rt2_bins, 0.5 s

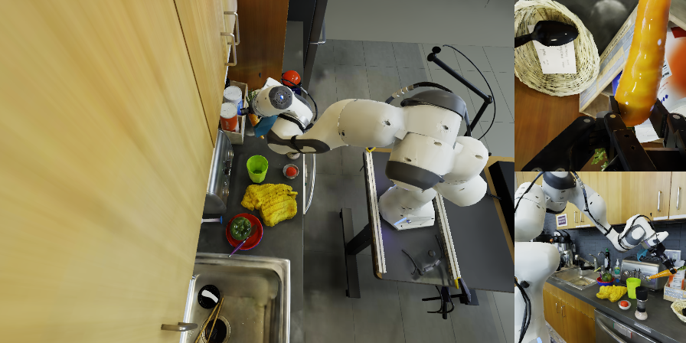R 602 -308 332, 30 -51 -81, 90 44 5, 33. Camera 532 422 1226, 3 -45 -89, -100 -6 -1

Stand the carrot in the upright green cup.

0 129 183 142 71 110 120 255
